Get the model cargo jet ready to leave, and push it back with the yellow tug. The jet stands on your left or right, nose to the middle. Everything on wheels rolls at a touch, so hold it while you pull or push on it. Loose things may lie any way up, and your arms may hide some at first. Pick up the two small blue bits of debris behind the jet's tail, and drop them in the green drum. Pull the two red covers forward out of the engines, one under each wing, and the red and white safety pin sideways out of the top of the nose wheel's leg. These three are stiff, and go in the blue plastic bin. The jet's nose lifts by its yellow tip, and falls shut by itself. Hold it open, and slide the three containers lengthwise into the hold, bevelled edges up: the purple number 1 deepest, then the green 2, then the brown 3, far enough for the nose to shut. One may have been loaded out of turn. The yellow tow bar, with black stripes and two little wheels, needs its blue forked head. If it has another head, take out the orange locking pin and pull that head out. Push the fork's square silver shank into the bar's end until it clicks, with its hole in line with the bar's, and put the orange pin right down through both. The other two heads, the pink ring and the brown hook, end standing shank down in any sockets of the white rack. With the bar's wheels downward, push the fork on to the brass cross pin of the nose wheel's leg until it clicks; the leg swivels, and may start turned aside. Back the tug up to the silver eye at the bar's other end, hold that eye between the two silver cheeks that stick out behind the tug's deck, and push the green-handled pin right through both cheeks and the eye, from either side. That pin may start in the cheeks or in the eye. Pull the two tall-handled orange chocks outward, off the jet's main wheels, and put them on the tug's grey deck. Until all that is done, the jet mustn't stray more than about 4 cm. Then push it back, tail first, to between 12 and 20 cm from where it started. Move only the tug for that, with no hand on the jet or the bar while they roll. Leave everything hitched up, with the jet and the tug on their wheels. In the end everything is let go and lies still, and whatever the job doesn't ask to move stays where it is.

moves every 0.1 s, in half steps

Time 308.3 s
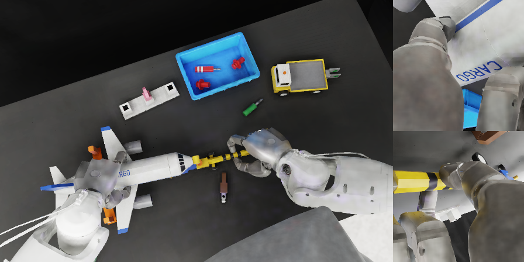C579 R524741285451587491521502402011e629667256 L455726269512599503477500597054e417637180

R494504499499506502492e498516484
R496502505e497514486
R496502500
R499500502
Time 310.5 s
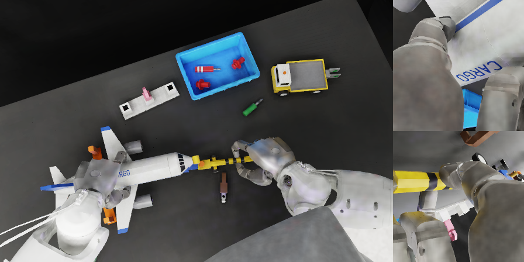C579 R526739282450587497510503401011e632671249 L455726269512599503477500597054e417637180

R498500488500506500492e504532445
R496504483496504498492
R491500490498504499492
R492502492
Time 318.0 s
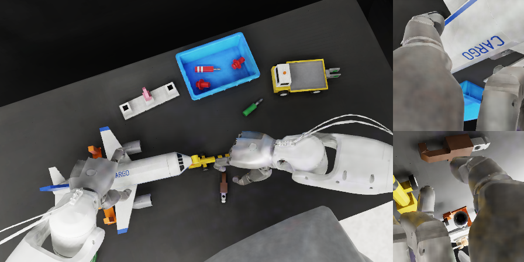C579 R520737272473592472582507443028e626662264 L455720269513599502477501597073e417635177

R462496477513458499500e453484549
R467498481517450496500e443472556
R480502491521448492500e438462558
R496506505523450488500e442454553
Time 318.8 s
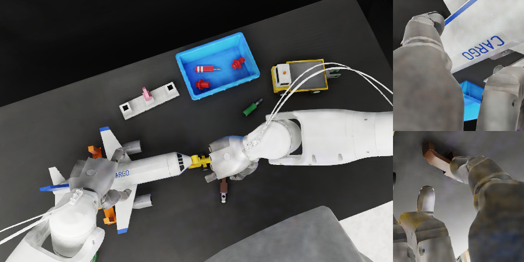C579 R518739272500599487600500500028e608648281 L455720269513599502477501597073e417635177

hold
hold
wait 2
R500506500500500500494
R500512500500500500494
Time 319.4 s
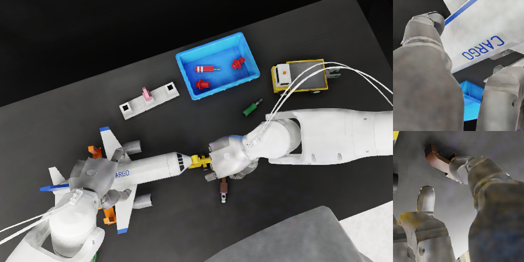C579 R518739273500599487600500500026e607648281 L455720269513599502477501597073e417635177

R501512498
R501510498
R500510500e487492505
R500510500e486490507
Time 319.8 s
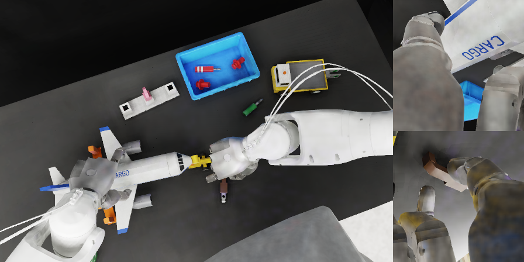C579 R518742272500599487600500500024e606648282 L455720269513599502477501597073e417635177

R498506504
R500504500
R501504498
R500508500
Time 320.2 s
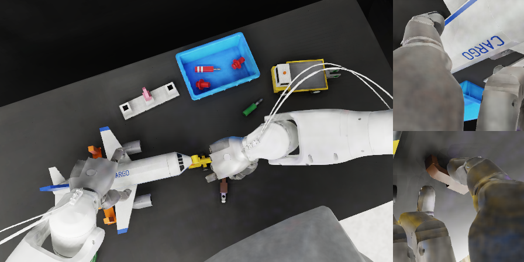C579 R518743272500599487600500500024e605648282 L455720269513599502477501597073e417635177

R500508500
R501508498e489494504
R500508500e489494506
R498506504
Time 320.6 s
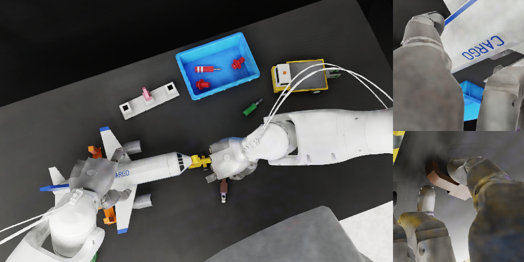C579 R518744273500599487600500500024e603648283 L455720269513599502477501597073e417635177

R500506500
R501508498
R500506500
R500502500501500498477
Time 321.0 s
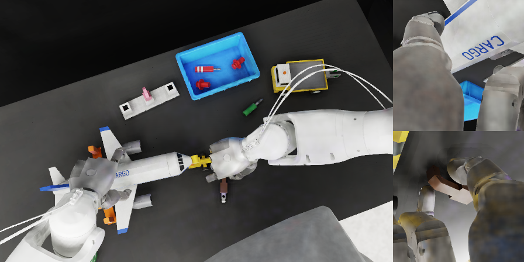C579 R518746273500599487600500500016e603648282 L455720269513599502477501597073e417635177

R500500500501500498477
R500502500500502500495
R500502500500502500495
R500500500500500500495
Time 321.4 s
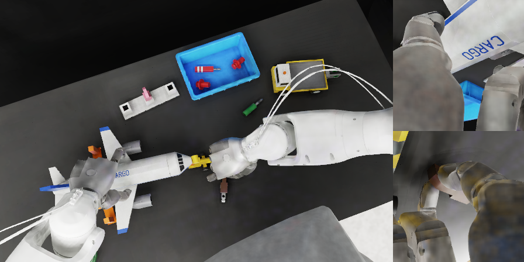C579 R518746272501599487600499500008e603648282 L455720269513599502477501597073e417635177

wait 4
R499500497498502499495e500500500
R496496494493506501495e503502499
R492490488488510503495e508502497
R488484482484514506495e511504496
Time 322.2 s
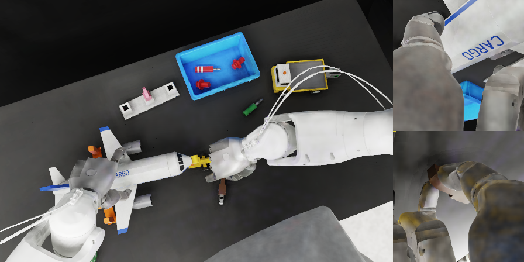C579 R517744270498598480600501494008e604649282 L455720269513599502477501597073e417635177

R485478478478520510495e515504496
R483472479472524510495e516506494
R479468482469528511495e518506493
R477462483467532512495e521506492
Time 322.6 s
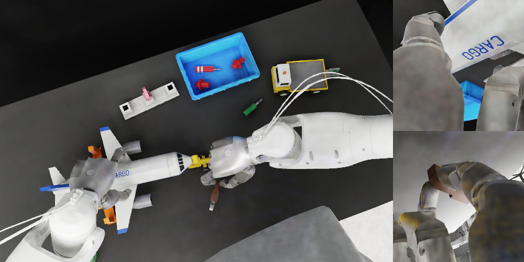C579 R513737266484591461596505474008e607650281 L455720269513599502477501597073e417635177

R477458488465536511495e524506491
R476454494462538512495e524506489
R477452503460540513495e524506489
R480452511458542512495e525506487
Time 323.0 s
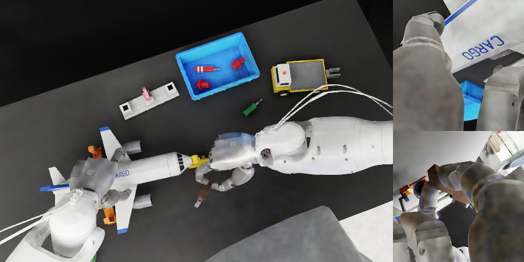C579 R507726265462573444584502445008e612651278 L455720269513599502477501597073e417635177

R483452519456542511495e525506487
R486454527457544510495e526504485
R492458534458544510495e528504486
R498462540457544508495e526504485
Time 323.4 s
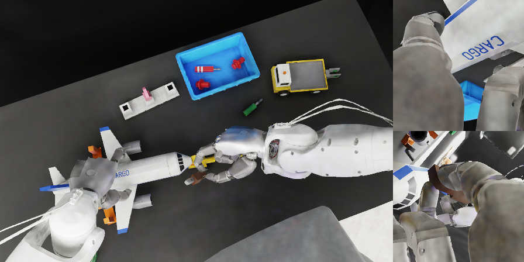C579 R504716272436549440561485423008e618652275 L455720269513599502477501597073e417635177

R503468543457544508495e526502485
R509474545460542507495e524500484
R511480544461538505495e523500486
R517486542461538505495e522500485
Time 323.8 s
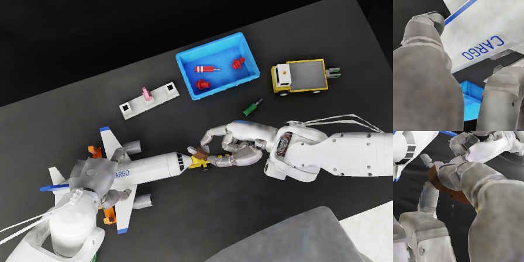C579 R506710282417527452537461415008e623652272 L455720269513599502477501597073e417635177

R520490539463536504495e522498485
R521494537467532501495e521498487
R521498533471528501495e518498488
R521502527473524502495e515498491
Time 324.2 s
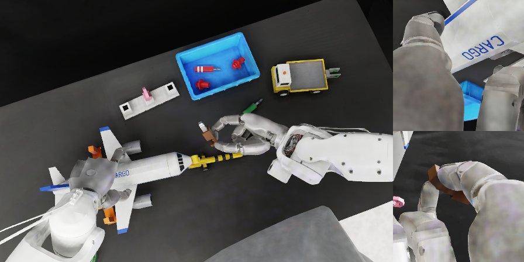C579 R511709290407516467518441421008e627652270 L455720269513599502477501597073e417635177

R519502521478520501495e512498492
R514502517482516501495e509498493
R510504511487512501495e507500494
R507502505494506499495e503500497
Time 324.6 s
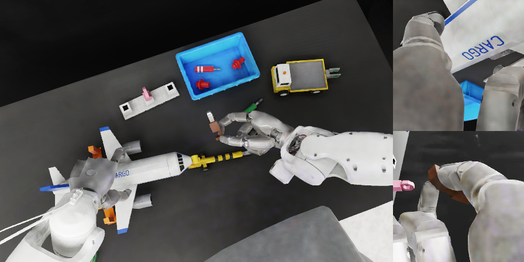C579 R513709293404511476511433427008e629651268 L455720269513599502477501597073e417635177

R504502502e503498499
hold
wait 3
R499500502497502501495e500500500
R494500508495504502495e496504500
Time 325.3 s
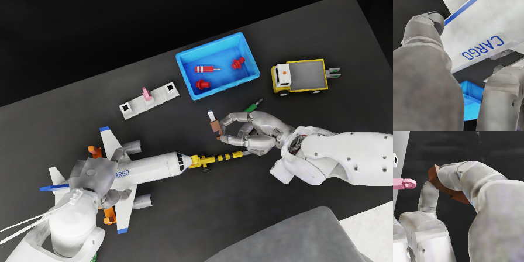C579 R513709294403511477510431428008e629652268 L455720269513599502477501597073e417635177

R488498517492508503495e492508503
R484500522485510504495e488512503
R479500528482512507495e483516504
R475498533477516508495e478520506
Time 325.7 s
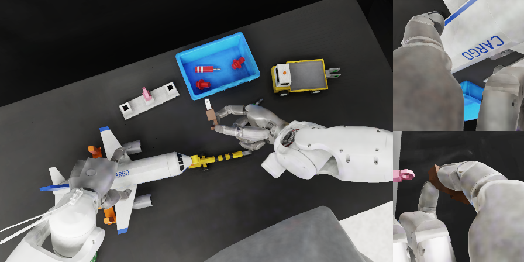C579 R510709300401504485506423436008e626655269 L455720269513599502477501597073e417635177

R471498537474518510495e474522504
R467500540470520513495e470526504
R466498540465522515495e468528504
R465498541460524518495e467530501
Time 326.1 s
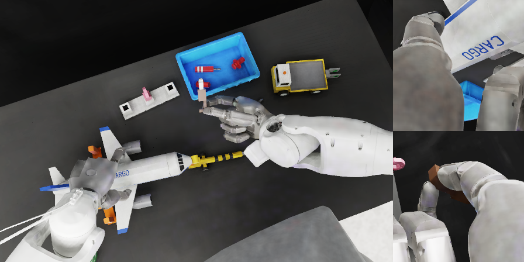C579 R503709310400492503506410456008e620660270 L455720269513599502477501597073e417635177

R465500541456524520495e463532499
R463502541454526521495e462534497
R462504538450526524495e459534493
R463506534447526527495e460534492
